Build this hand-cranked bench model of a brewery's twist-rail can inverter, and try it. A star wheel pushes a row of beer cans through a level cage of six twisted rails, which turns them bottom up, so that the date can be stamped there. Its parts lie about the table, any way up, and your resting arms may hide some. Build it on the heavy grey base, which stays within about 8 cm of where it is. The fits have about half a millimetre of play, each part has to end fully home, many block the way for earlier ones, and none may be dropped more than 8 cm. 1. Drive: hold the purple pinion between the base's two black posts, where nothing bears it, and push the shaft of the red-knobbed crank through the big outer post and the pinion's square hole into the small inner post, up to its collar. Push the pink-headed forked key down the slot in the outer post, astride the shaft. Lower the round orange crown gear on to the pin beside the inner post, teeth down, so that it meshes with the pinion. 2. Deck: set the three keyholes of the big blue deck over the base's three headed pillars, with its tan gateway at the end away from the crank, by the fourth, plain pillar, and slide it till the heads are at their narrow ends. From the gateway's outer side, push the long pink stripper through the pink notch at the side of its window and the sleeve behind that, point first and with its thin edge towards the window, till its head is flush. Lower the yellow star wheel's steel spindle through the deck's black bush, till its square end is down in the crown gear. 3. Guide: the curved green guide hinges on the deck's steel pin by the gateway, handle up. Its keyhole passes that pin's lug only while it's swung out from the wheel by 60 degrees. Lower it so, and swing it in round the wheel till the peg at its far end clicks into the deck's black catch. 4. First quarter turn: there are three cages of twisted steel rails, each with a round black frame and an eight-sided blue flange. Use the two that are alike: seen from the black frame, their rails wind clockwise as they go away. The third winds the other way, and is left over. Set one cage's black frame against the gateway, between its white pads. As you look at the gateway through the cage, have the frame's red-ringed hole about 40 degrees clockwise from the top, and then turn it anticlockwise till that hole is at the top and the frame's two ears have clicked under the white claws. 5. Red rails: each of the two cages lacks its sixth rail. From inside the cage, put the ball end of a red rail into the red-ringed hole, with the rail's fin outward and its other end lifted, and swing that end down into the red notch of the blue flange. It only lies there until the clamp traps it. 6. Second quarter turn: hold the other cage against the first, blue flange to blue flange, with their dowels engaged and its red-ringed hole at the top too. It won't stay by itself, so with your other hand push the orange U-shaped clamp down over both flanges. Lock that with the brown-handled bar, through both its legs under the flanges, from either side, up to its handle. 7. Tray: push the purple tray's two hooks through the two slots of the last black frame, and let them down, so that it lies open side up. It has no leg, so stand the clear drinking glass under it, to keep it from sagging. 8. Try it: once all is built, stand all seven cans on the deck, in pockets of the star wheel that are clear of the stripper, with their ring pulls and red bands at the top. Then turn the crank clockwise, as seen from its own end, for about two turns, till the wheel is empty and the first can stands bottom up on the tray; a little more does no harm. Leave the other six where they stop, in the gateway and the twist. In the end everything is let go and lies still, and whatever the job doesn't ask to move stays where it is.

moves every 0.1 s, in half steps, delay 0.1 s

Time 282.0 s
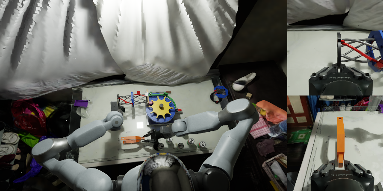C563 R493796309422562493492501600024e618687318 L455785371495579561600500508007e383715274

R501500504500500500476 L504498499
R500498503500500500486 L504498499
R498498504500500500489 L504498499
R498500504500500500489 L504498499
R500500503500500500489 L504498499
